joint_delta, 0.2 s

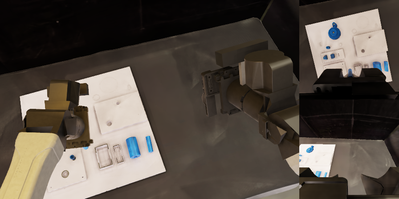R joints 0 72 71 -41 0 0, 339 -252 223, 75 0 -66, -1 -100 0, 74. L joints -21 112 95 -55 -3 -8, 377 107 97, 31 -6 -95, -22 -98 -1, 13. Camera 139 -5 766, 41 -14 -90, -33 -94 0

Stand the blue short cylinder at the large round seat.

L545421397552505526487
